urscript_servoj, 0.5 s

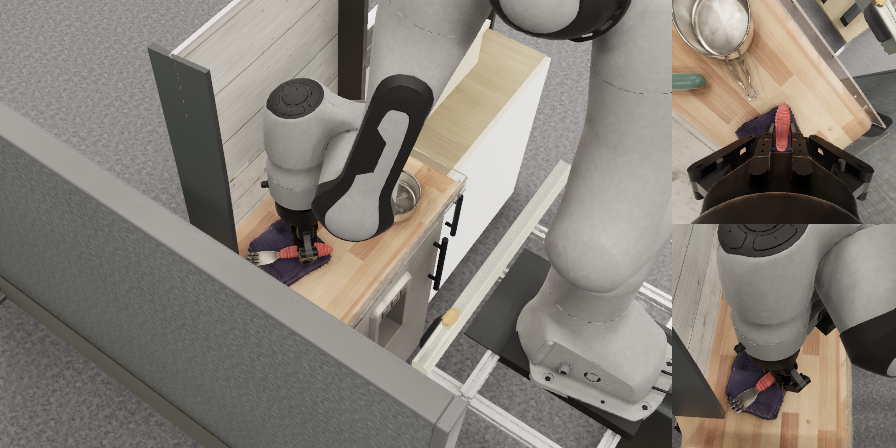R joints -5 12 17 -154 -14 165 115, 389 111 35, 0 0 -100, -72 69 0, 21. Camera -63 650 1109, 34 -46 -82, -81 -59 0
servoj([-0.0786, 0.2169, 0.3032, -2.6884, -0.2430, 2.8856, 2.0039])
rq_move(192)

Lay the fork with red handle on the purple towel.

servoj([-0.0785, 0.2176, 0.3021, -2.6879, -0.2465, 2.8859, 2.0044])
rq_move(147)
